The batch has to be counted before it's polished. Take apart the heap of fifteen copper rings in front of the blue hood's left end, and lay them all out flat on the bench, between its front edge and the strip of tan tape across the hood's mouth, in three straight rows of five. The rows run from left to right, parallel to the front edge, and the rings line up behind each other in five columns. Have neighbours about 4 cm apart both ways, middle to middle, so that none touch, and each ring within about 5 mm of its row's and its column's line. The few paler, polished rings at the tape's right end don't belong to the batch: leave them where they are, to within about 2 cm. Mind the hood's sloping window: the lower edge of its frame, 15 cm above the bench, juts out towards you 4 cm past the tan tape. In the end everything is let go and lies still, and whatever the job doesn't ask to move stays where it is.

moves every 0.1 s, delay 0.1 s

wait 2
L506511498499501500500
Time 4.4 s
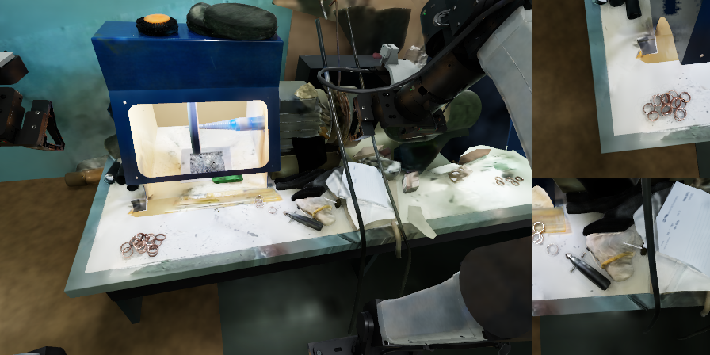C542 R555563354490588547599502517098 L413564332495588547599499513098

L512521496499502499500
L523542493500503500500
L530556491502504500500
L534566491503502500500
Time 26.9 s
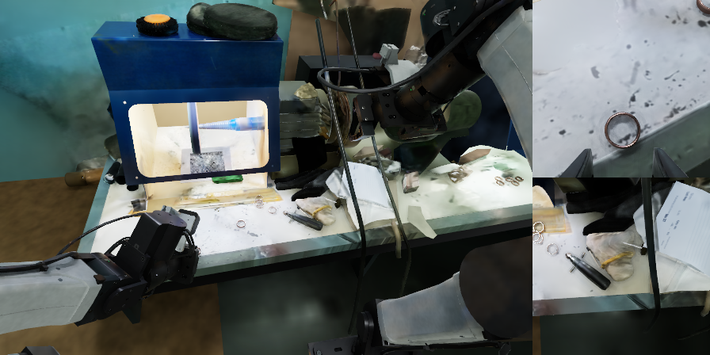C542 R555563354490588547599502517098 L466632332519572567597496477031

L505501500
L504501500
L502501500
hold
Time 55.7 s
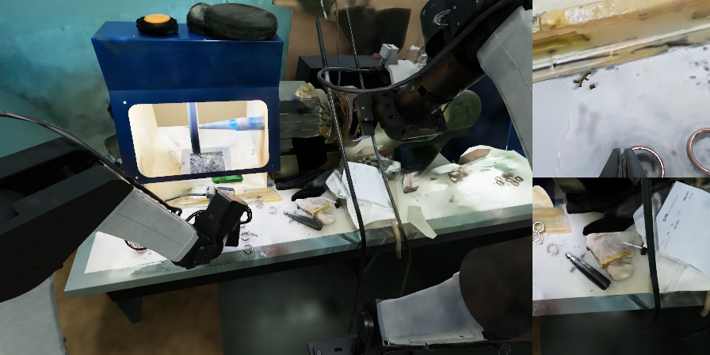C542 R555563354490588547599502517098 L482638357502565576600500497003

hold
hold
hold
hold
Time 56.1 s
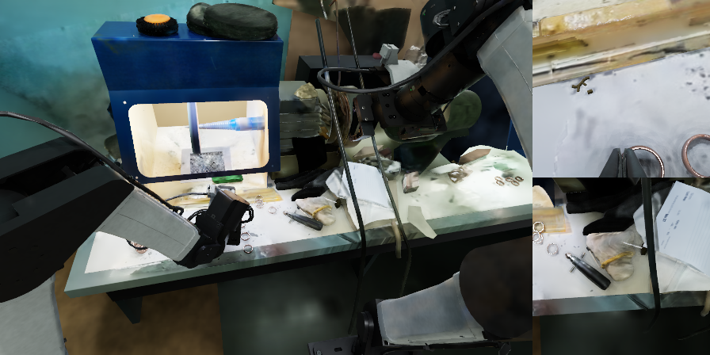C542 R555563354490588547599502517098 L482637358501565576600500498003

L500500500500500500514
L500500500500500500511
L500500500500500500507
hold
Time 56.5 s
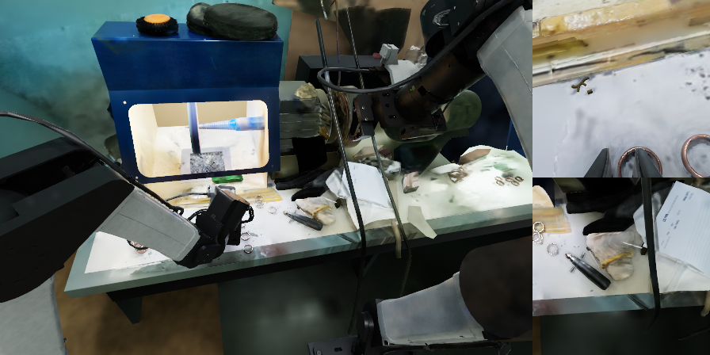C542 R555563354490588547599502517098 L482637358501565576600500498014

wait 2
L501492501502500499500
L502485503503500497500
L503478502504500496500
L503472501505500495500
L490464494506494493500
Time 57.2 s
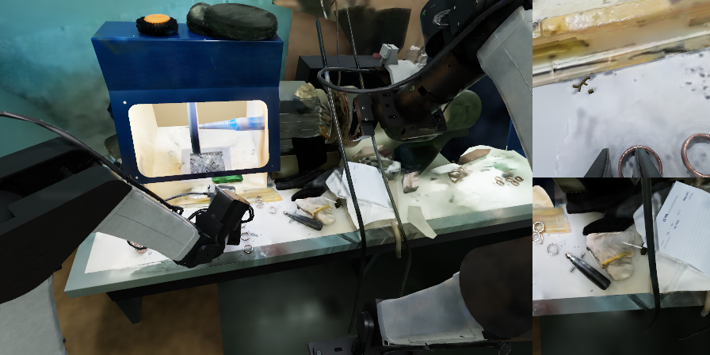C542 R555563354490588547599502517098 L482636358502564576600499498013

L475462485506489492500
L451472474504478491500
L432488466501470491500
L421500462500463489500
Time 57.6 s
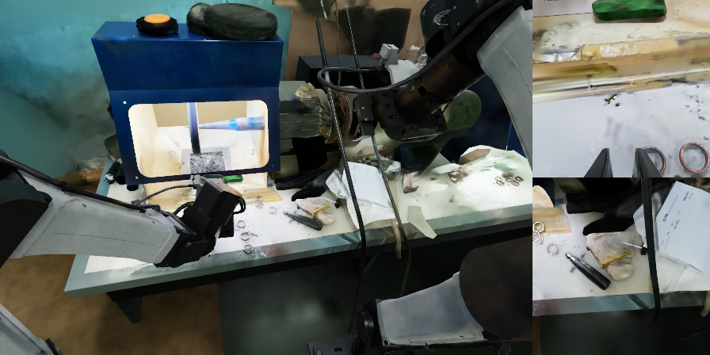C542 R555563354490588547599502517098 L473624351495562579599492513013

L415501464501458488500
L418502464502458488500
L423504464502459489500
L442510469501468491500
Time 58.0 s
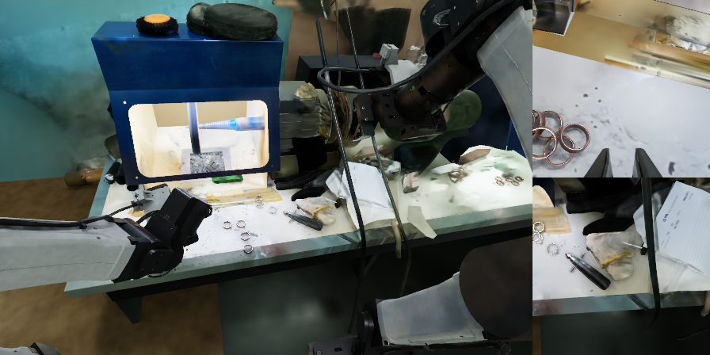C542 R555563354490588547599502517098 L451624342472565571587485547013

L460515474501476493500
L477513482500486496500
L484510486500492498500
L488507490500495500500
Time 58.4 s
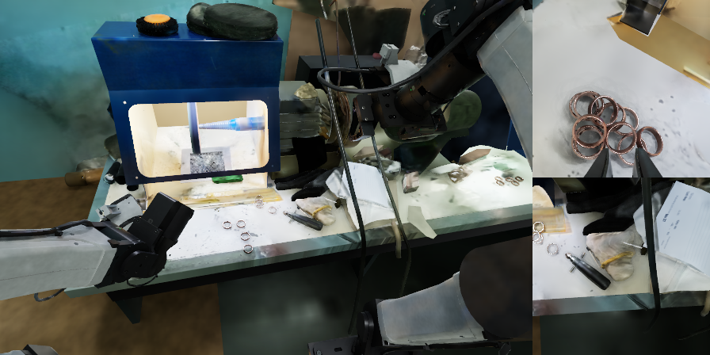C542 R555563354490588547599502517098 L441626336462567564573480565013

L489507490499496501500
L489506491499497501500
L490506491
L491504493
